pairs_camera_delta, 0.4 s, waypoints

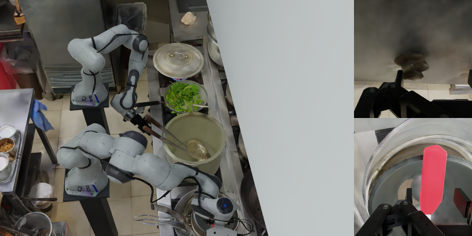R 194 515 1873, 1 46 89, -100 -5 3, 60. L -174 97 2612, 73 64 25, 1 35 -94, 88. Camera 1968, 0 -61 -79

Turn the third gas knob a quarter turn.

R: position x=-43 y=-41 z=-94 rotation rx=+0.4 ry=+0.2 rz=+0.2 grip=+1 | L: position x=-24 y=+1 z=+16 rotation rx=-0.3 ry=+0.6 rz=+0.2 grip=-1
